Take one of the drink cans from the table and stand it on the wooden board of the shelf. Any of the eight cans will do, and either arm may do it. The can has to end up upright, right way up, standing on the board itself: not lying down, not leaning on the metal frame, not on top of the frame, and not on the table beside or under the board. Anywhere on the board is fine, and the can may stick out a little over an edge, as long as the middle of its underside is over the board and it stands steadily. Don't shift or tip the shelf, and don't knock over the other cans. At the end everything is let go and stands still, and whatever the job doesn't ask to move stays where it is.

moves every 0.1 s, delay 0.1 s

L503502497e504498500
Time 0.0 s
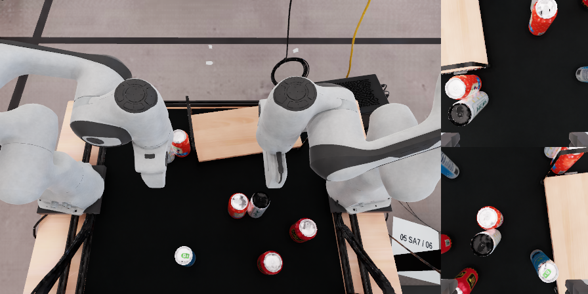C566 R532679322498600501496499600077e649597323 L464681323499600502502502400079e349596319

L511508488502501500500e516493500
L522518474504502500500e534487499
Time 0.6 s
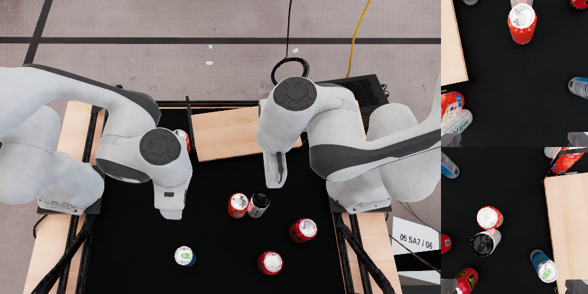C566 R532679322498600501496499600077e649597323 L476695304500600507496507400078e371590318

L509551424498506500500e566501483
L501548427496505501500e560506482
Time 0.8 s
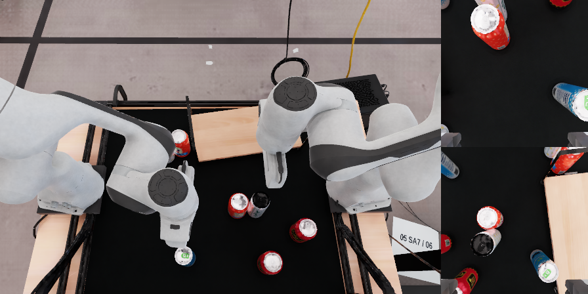C566 R532679322498600501496499600077e649597323 L479705288501600507491507401078e385589315

L493542435495504501500e549509483
L490531450496503501500e535509486
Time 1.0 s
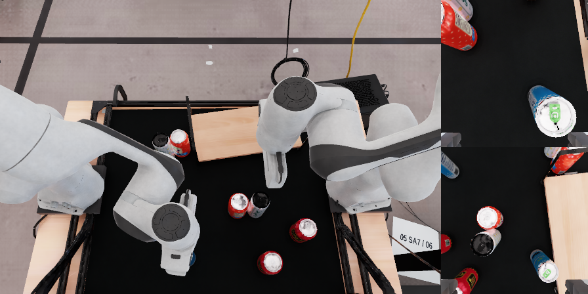C566 R532679322498600501496499600077e649597323 L479716273500600503487503401078e397591312

L493518471497502500500e520506491
L499506491e507502497
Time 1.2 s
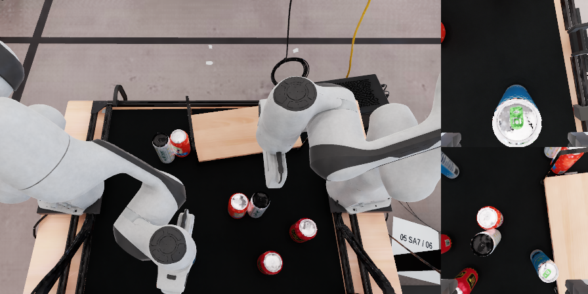C566 R532679322498600501496499600077e649597323 L476722263499600500485500401078e403592309

L502500501
hold
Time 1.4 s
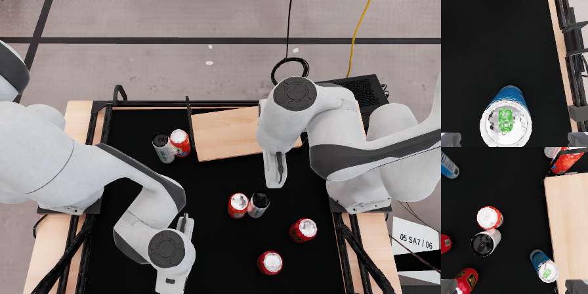C566 R532679322498600501496499600077e649597323 L476722262500600499484499401078e404593309

hold
hold
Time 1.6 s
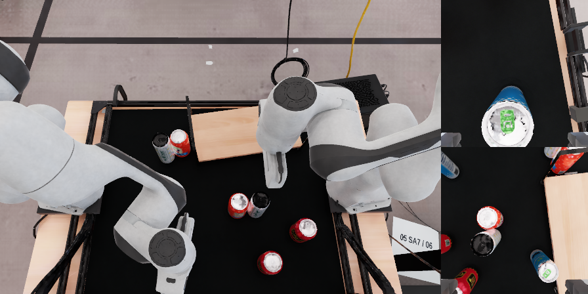C566 R532679322498600501496499600077e649597323 L477722262500600500484500401078e405593309

L499513502
L499523504
L500528504
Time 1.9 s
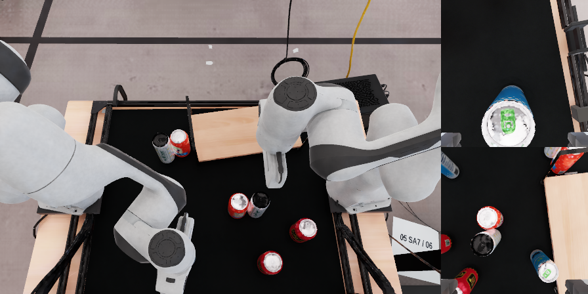C566 R532679322498600501496499600077e649597323 L476725263500600500484500401078e406593309

L501521504
L501509502
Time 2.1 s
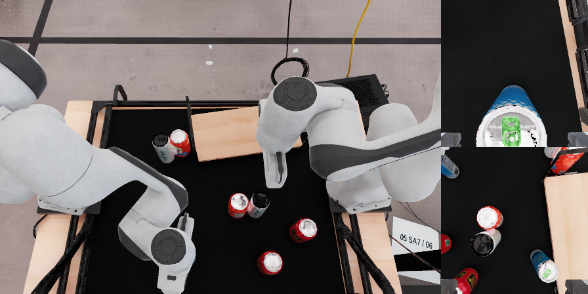C566 R532679322498600501496499600077e649597323 L476731264500600500484500401078e411595308

L500508500
L501510499
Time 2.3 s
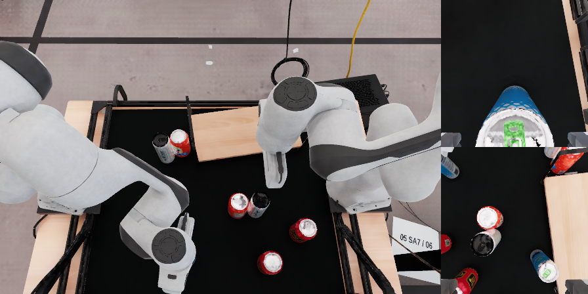C566 R532679322498600501496499600077e649597323 L476732264500600500484500401078e413596308

L501512499
L502510500
